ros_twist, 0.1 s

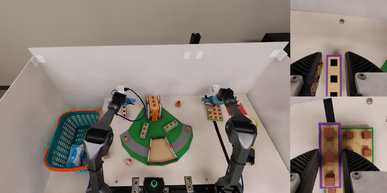R 530 -386 48, 39 -7 -92, -16 -99 1, 31. L 523 218 84, 50 5 -86, 10 -99 0, 33. Camera -80 70 905, 63 0 -78, -2 -100 -1

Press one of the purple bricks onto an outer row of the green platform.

right_twist: {linear: {x: 0.044, y: -0.008, z: 0.088}, angular: {x: 0.00, y: -0.27, z: -0.01}}
right_gripper: {position: 0.000}
left_twist: {linear: {x: 0.000, y: 0.000, z: 0.000}, angular: {x: 0.00, y: 0.00, z: 0.00}}
left_gripper: {position: 0.034}
